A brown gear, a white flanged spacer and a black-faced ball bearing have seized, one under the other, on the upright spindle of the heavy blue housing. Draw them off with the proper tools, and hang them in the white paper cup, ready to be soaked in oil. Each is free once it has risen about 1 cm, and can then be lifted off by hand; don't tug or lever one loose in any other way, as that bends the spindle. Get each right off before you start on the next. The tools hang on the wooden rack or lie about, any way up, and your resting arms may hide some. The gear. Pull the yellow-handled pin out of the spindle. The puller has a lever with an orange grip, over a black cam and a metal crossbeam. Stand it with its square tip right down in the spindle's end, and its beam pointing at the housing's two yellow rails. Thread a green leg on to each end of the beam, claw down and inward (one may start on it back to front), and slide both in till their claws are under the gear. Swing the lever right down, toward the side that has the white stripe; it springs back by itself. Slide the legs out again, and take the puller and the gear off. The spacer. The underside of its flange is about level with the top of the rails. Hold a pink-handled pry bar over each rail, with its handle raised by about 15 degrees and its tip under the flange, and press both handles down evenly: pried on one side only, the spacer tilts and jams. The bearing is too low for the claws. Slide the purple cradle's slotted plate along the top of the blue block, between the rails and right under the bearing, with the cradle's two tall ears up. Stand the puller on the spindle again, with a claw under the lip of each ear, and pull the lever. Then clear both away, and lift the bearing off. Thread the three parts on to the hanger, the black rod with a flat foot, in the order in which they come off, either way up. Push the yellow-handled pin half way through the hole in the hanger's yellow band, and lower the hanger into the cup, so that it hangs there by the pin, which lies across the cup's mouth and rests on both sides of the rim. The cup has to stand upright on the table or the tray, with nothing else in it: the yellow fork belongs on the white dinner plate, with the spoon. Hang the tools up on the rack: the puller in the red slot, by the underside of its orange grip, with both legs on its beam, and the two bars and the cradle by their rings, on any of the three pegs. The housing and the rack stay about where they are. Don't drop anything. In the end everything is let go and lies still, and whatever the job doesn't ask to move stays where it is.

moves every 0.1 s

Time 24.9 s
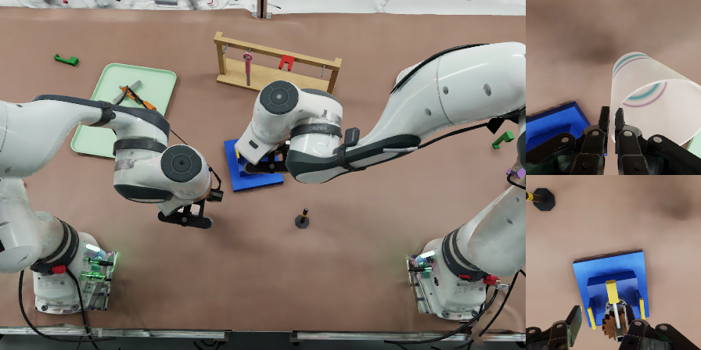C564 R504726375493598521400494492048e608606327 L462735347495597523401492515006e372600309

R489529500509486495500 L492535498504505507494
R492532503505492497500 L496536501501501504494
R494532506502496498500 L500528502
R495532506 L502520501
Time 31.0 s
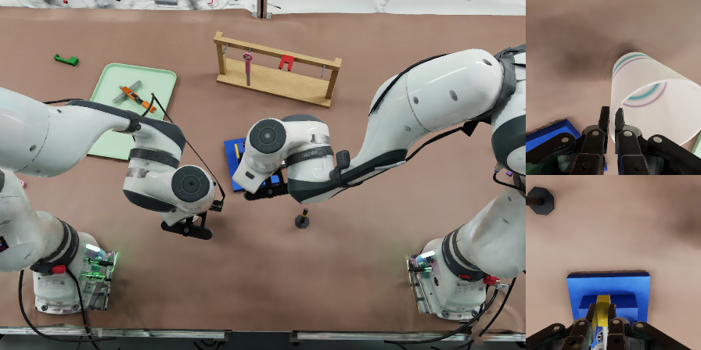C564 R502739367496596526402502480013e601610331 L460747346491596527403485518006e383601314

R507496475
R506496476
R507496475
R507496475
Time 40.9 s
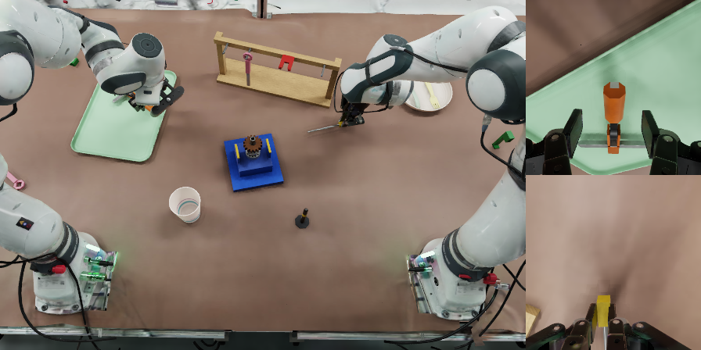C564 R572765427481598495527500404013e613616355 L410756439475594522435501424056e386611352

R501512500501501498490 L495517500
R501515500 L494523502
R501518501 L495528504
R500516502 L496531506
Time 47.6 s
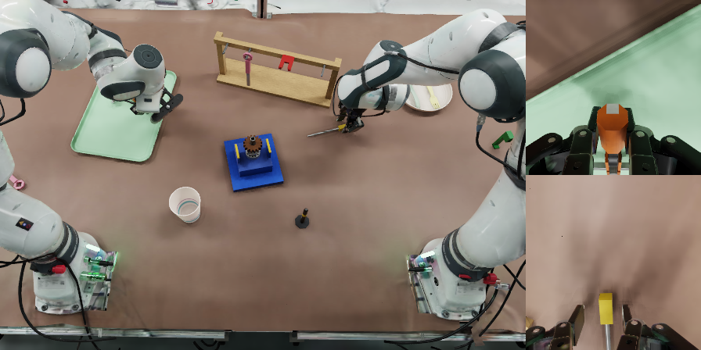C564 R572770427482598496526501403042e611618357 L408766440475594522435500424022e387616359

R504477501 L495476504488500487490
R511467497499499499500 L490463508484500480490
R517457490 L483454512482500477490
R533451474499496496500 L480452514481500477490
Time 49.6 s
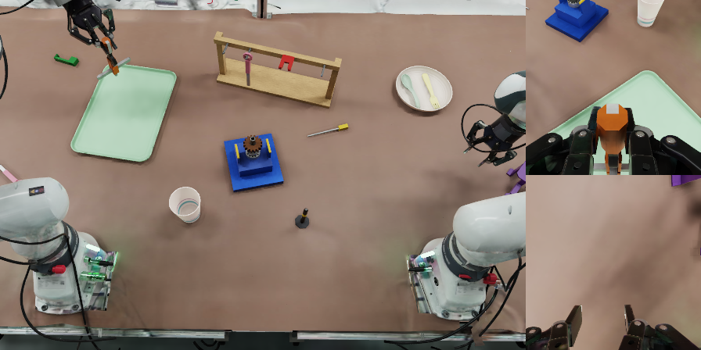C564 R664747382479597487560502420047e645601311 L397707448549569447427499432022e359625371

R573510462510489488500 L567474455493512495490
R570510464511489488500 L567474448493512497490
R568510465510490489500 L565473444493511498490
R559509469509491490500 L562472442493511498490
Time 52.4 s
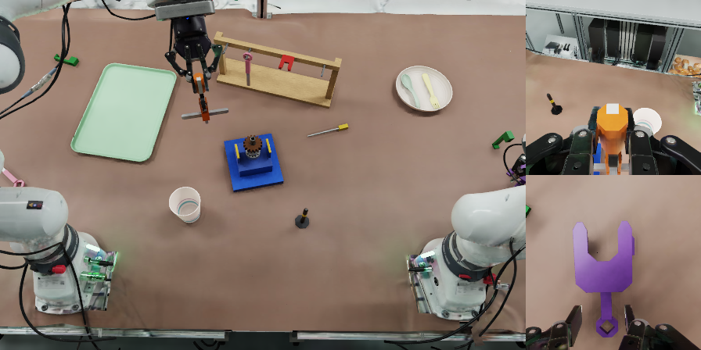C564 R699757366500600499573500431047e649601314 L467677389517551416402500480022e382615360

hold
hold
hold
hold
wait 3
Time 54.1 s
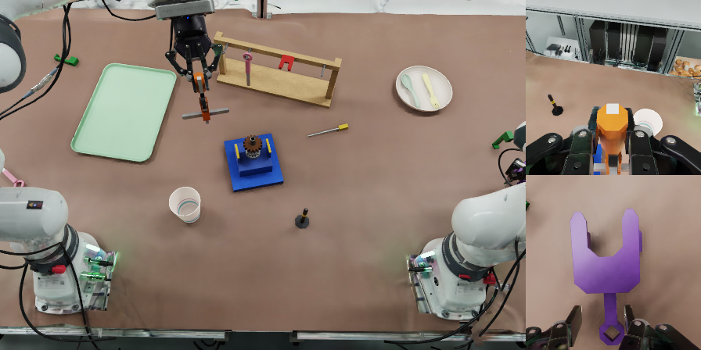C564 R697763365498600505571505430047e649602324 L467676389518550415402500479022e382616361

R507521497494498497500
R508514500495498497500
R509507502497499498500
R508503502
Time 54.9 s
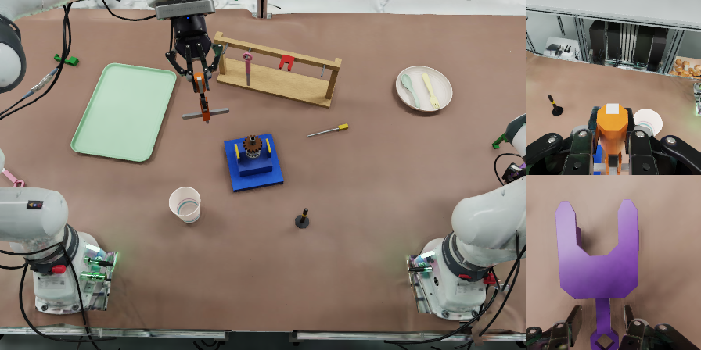C564 R698767364500600501572500431047e648605334 L467676389518550415402500479022e382616361

R504501504499500500460
R504501504499500500469
R504501504499500500485
R504501504499500500486
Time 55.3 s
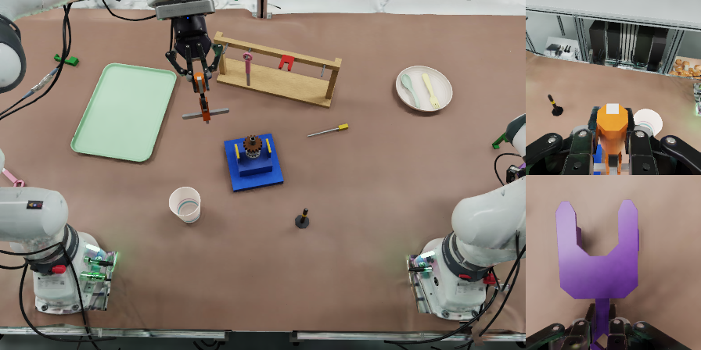C564 R698767364501600501572500431014e648605334 L467676389518550415402500479022e382616361

R503502503499500500486
R502502502
R501502500
R501502499
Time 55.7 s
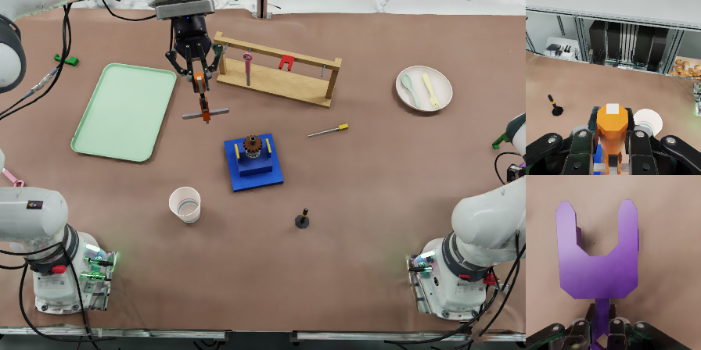C564 R699767365501600501573500432014e648605335 L467676389518550415402500479022e382616361

hold
hold
hold
hold
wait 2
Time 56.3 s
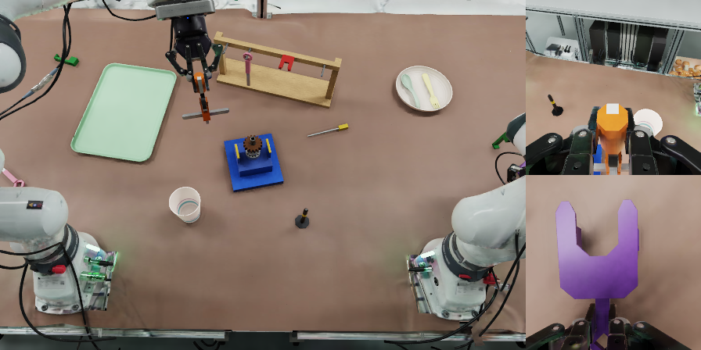C564 R699767365501600501573500431014e648605335 L467676389518550415402500479022e382616361

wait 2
R499501499
R499501499
R499501499
R499501499
R499501499
R499501499
R499501499
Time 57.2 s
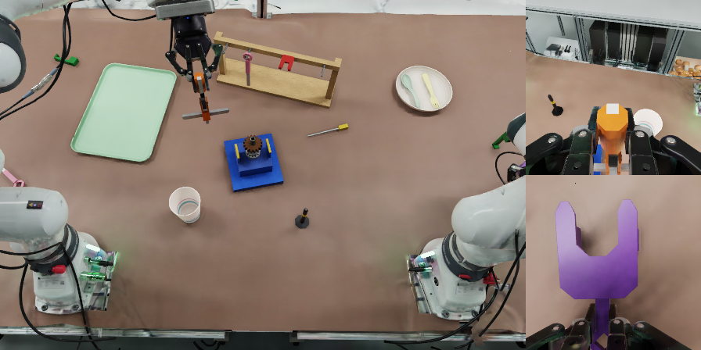C564 R699767365501600501572500431014e648605336 L467676389518550415402500479022e382616361

hold
hold
hold
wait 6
R499494499 L514504499
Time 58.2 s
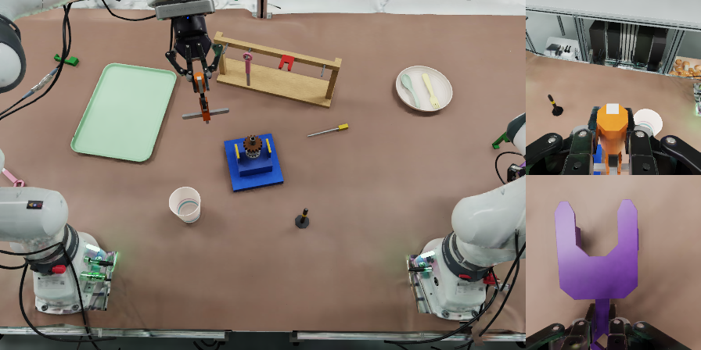C564 R699767365501600500572500431014e648605336 L467676389518550415402500479022e382616361

R499488499 L528507499
R498481499 L551513499
R495475502503501502490 L570518499
R489471508506501503490 L576520501498501499490
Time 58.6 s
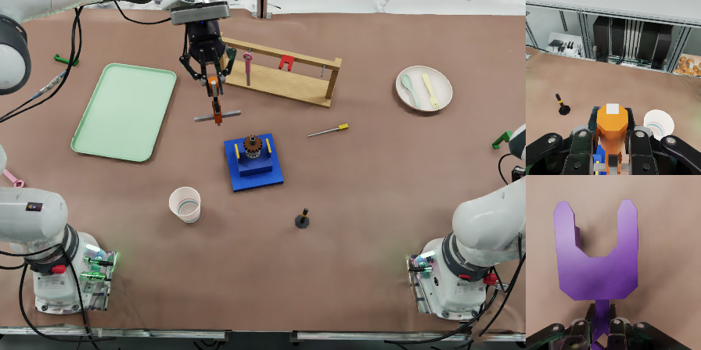C564 R702765361504600491573492432014e649604331 L478678386518552417402500478022e386618362

R485467514508500503490 L576521504496501498490
R480463519505494501490 L560525508496501498490
R477461520501489499490 L546529511497501499490
R469456524493480494490 L528532513
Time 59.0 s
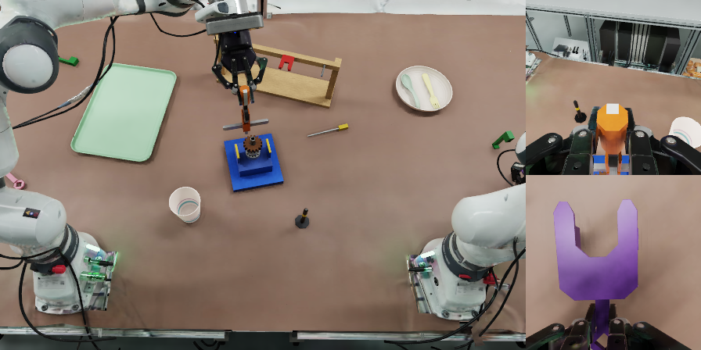C564 R699760362504599488577489437014e650602319 L494682385519550415402500479022e393625369

R465453528487473490490 L517533512
R462451530483467487490 L510526511
R461450530480464486490 L508519509
R460454529478463485490 L507513507
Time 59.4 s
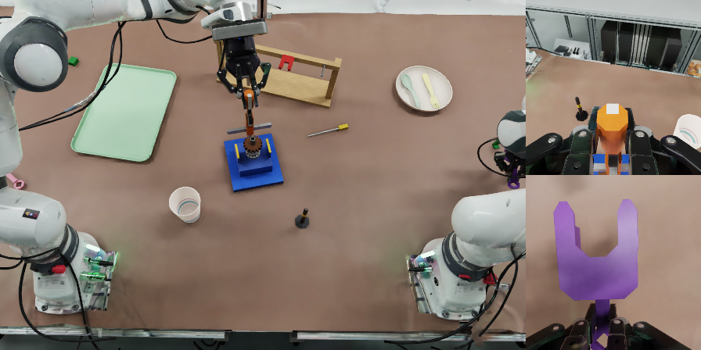C564 R689749367522593471589469467014e644600312 L496688386519548414402500478022e394629372

R458457529477462485490 L507511507
R456466529476461485490 L507511506
R455473529475461485490 L507511506
R455484529472460485490 L507511505
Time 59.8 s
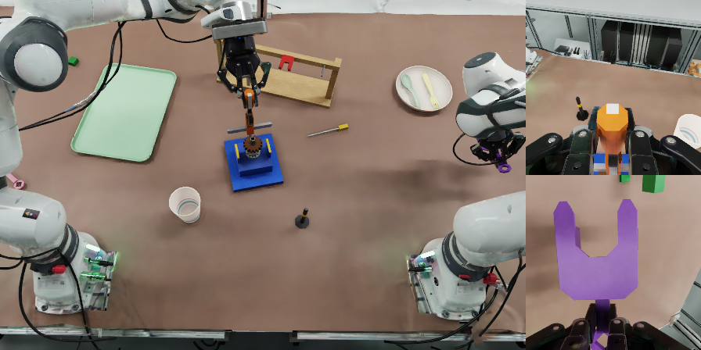C564 R677738374550578461586451512014e639600316 L496688386519548414402500478022e394629372

R454492530470460486490 L507511505
R453498531468461485490 L507512505
R452500532467461485490 L507512505
R451501533467461485490 L507512505
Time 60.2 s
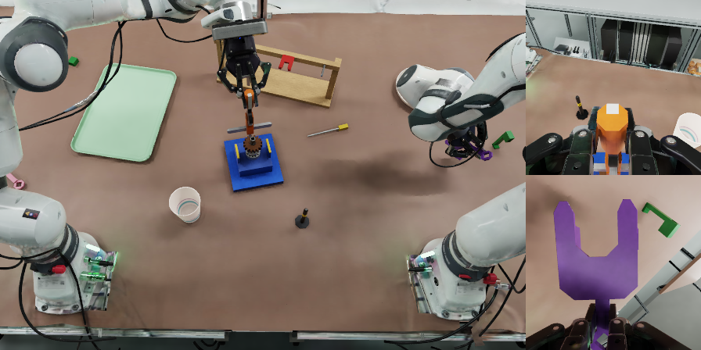C564 R662736382579552469558449563014e627604334 L496688386519549415402500479022e395629372

R450500532467462485490 L507510505
R449498531467462485490 L506508504
R449497530467462484490 L504505503
R451496528468464485490 L502502503
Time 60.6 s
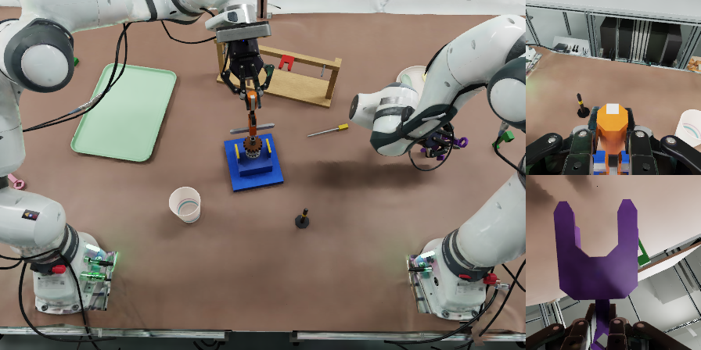C564 R647737392595531492519467592014e614611347 L498690387518549415402500479022e396631373

R452495526469466485490 L500501503
R459494522472471487490 L499500502
R464494518475475488490
R476500512482483491490
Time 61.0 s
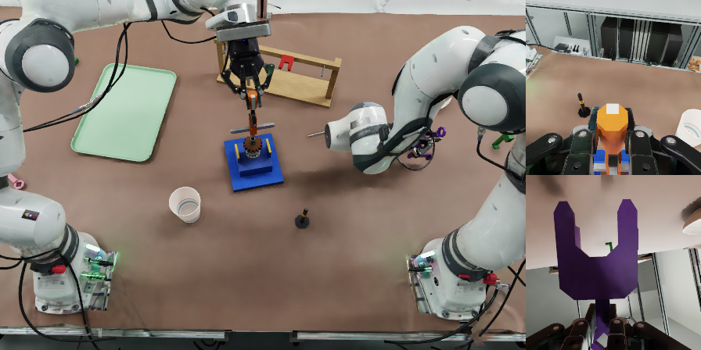C564 R635737399597518516486490599014e605617352 L498690387518549415402500479022e396631373

R485506507487489494490
R493513504491495497490
R497518502493498498490
R498513501495499499490
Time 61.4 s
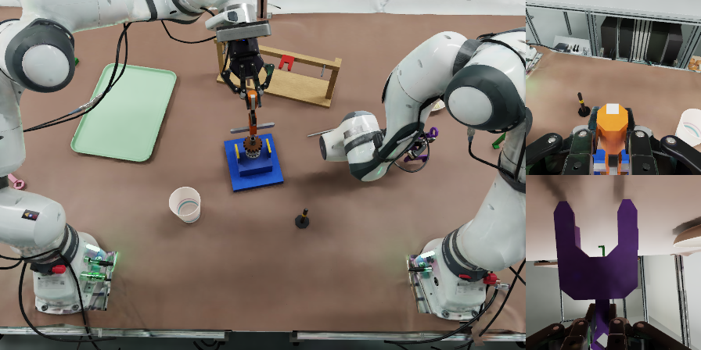C564 R633742400596515522479497598014e602621355 L498691388518549415402500479022e396632373

R498507500496500500490
R498501500497500500490
R499496500
R499494500
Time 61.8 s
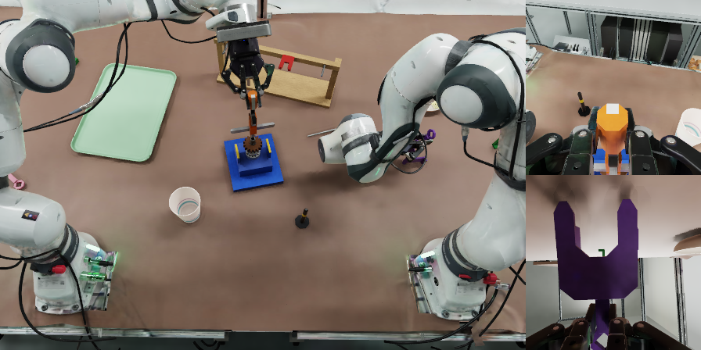C564 R632744400596515522478499598014e600623357 L498691388518549415402500479022e397632373

R500494499
R500494499
R500494499
R500494499
R500494499
R500494499
R500494499
R500494499
R499494499
R499495498
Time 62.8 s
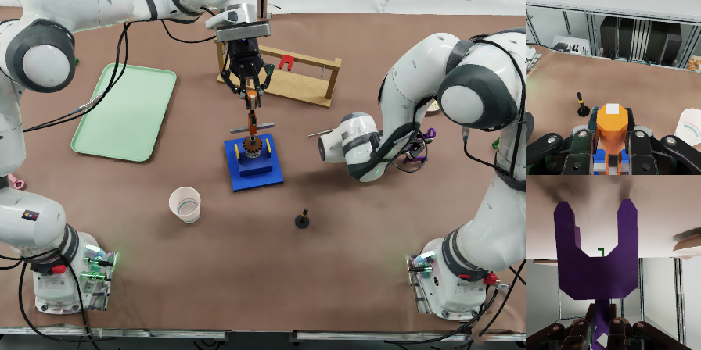C564 R632744401596515522478500598014e600623356 L498691387518549415402500479022e397632373

R499496497
R500498496
R501499495
R502500495
R502500495
R502500495
R502500495
R502500495
R501500495
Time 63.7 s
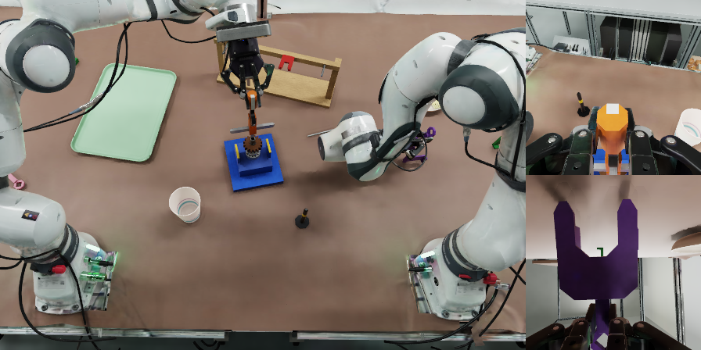C564 R632743401596515522478500598014e601622356 L498691387518549415402500479022e397632373

R501500495
R501499497
R501500498
R501500498
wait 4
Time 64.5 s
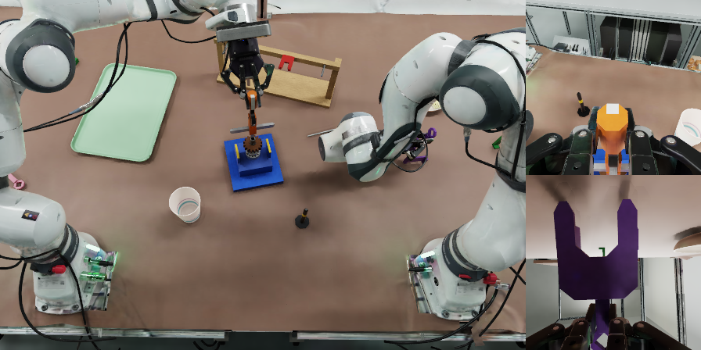C564 R632743400596515521478501598014e601622355 L498691387518549415402500479022e397632373

hold
hold
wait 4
R500504500 L500502500
R501508500500500499490 L500505500
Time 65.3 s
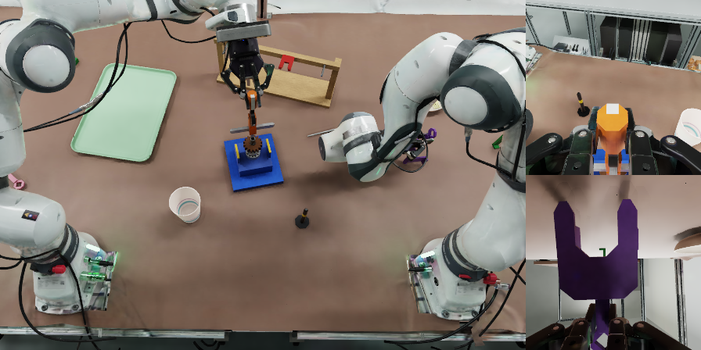C564 R632743400596516521478500598014e601622355 L498691387518549415402500479022e397632373

R501511500 L500507500500499499490
R501513500 L501509500
R500513501 L501509499
R499512501 L502508499
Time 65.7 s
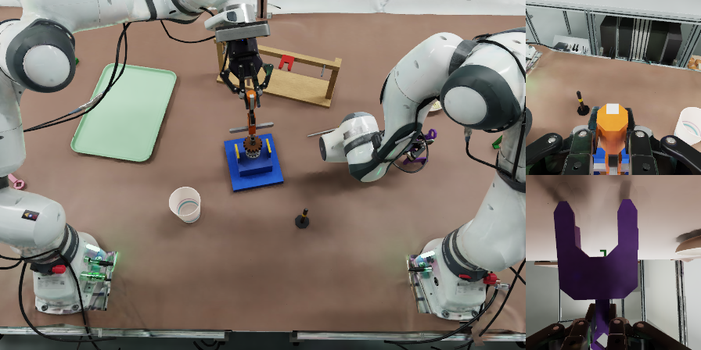C564 R633744400596517521479501598014e601622355 L497691388518549415402500479022e396632373

R499511501 L502507498
R499510501 L503506498
R499509502 L503506498
R499509502 L503506498
R499509502501500498528 L503506498
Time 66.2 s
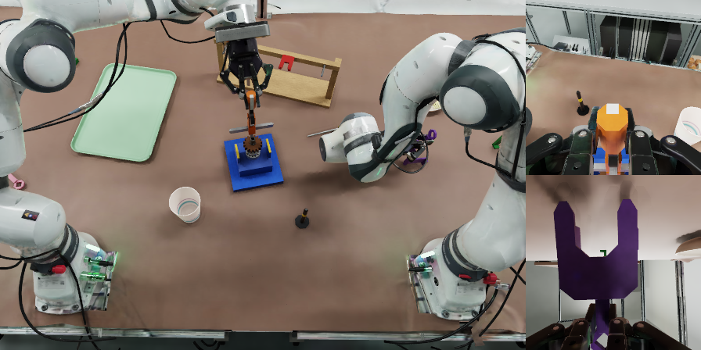C564 R633744400596517521478501598014e601622355 L497691388518549415402500479022e396632373

R499509502501500498528 L503506498
R499509502501500498528 L503506499
R499509502501500498519 L503504499
R499509502501500498506 L502501499
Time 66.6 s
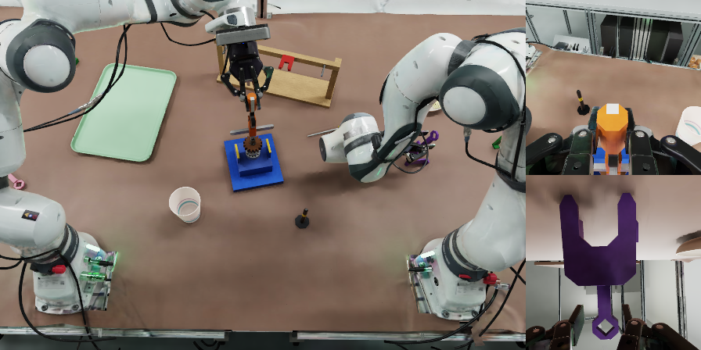C564 R633744400596516521478501598042e601622356 L498693388518549415402500479022e396632373

R499509502
R498507503
R498505504
R498501504
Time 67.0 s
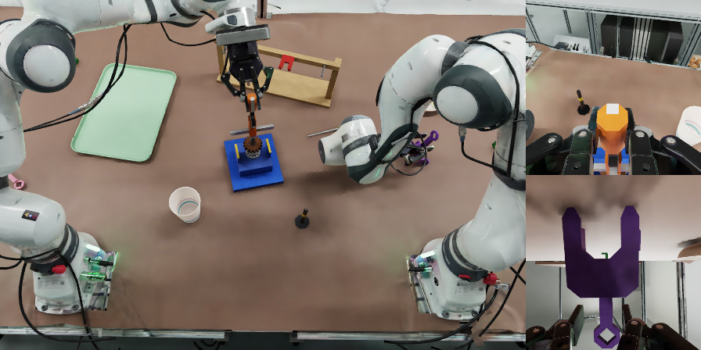C564 R633747399597516521479502598042e599624357 L498693388518549415402500479022e396632373

R499499504
R499497503
R499496503
R499496503
R499496503
R499496503
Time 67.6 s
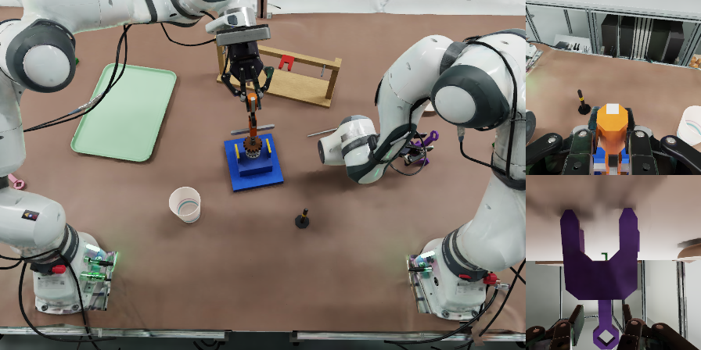C564 R633747400597515520479501598042e599625358 L498693388519550415402501479022e396632373

R499497503
R488496500
R478495496
R468491493
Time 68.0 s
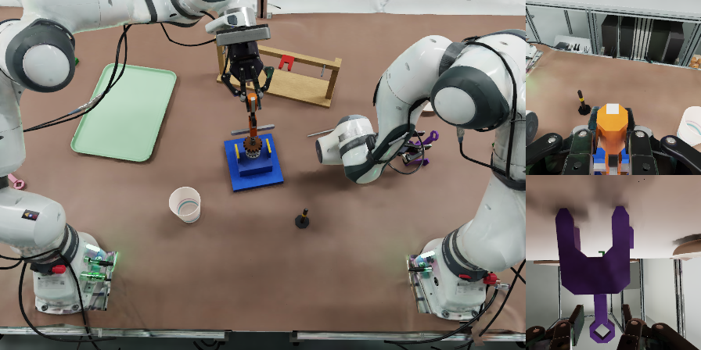C564 R630746400597514522478500598042e598625357 L498693388519549415402501479022e396632373

R461487488
R466469487501508503500
R473451488502515505500
R501443497504526511500
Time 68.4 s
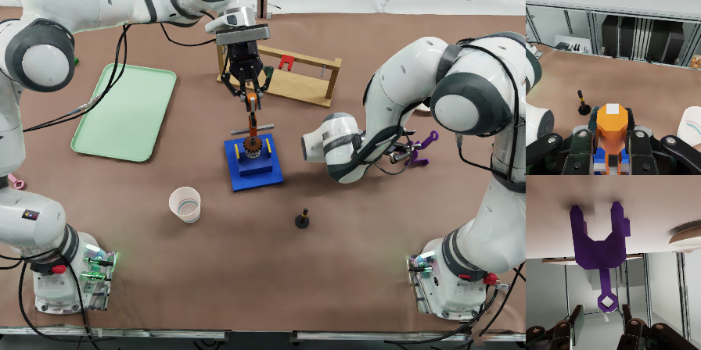C564 R620738397598514516485496599042e597623354 L498693388519549415402501479022e396632373

R526440506506535516500
R555456515507539519508
R576473520507540520508
R586490520507539520508
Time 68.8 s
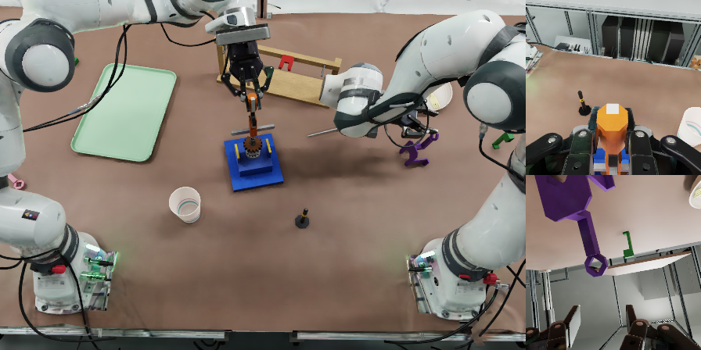C564 R634725402595527482522486596050e610615351 L498693387519549415402501479022e396632373

R585501519507538519500
R580505518507537519500
R575505520507536519500
R571508523508536519500
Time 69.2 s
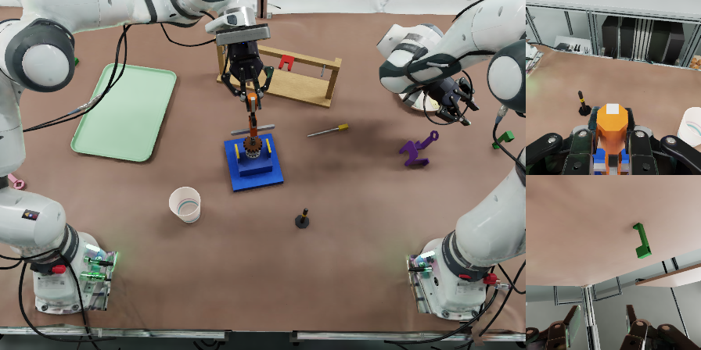C564 R661725407576544452560484579051e623614355 L498693387519549415402501479022e396632373

R570513526509536519500
R568526528509537518500
R568538529509537518500
R563549530508535517500
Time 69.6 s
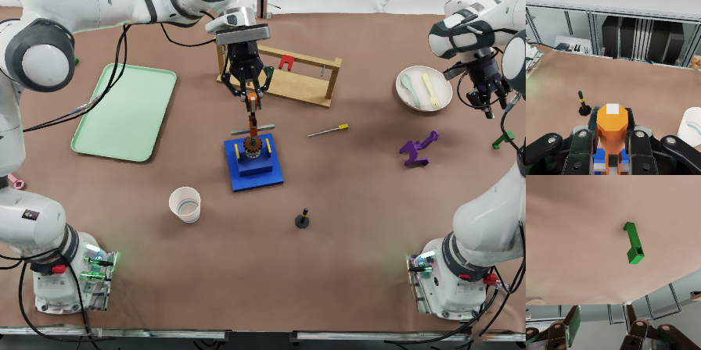C564 R682730412544560434587488548051e635618362 L498693387519549415402501479022e396632373

R560554530508533516500
R549553526507527514500
R540549522506521512500
R524540511504512509500
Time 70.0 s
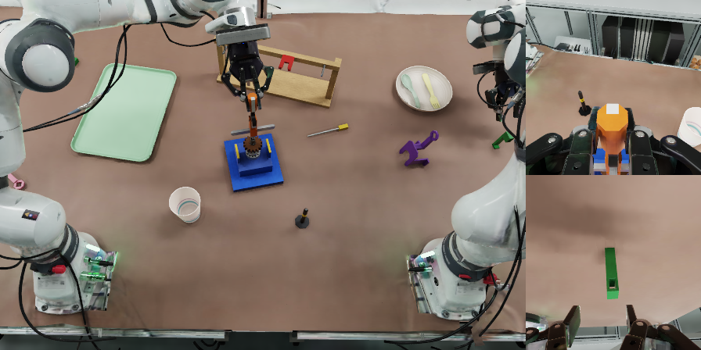C564 R698744416517568429598496520051e646630373 L498693387519549415402501479022e396632373

R512531502503506506500
R503519501502501504500
R499509502502500504500
R498503503503500504500
